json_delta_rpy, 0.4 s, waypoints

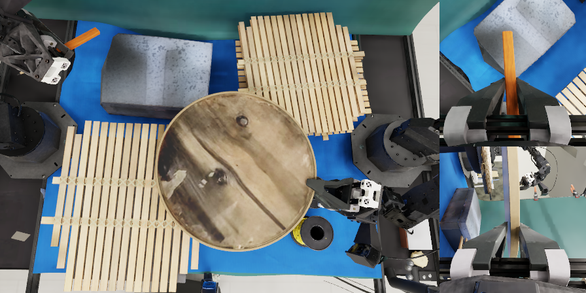R -124 -173 241, 23 97 12, -2 -12 99, 10. L 103 288 307, 35 -34 -87, -71 -71 -1, 11. Camera -184 28 791, 23 -5 -97, 2 -100 5

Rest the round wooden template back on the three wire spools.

{"right": {"position": {"x": -4.3, "y": -89.3, "z": -10.1}, "rotation": {"roll": 4.3, "pitch": -1.2, "yaw": 9.1}, "grip": 0.00}, "left": {"position": {"x": 108.5, "y": 87.5, "z": -87.7}, "rotation": {"roll": 5.9, "pitch": 5.4, "yaw": 24.8}, "grip": 0.00}}
